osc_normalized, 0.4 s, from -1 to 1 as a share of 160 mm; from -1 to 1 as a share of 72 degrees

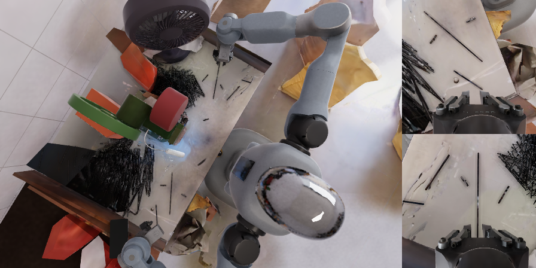R 386 -391 48, -4 12 -99, 93 37 0, 21. L 270 429 110, -1 0 -100, -92 38 0, 21. Camera 272 3 1272, 2 -4 -100, -86 -51 0

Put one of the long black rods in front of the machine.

[0.016, 0.008, -0.033, 0.008, 0.000, -0.001, 0.62, 0.000, 0.000, 0.000, 0.000, 0.000, 0.000, 0.62]
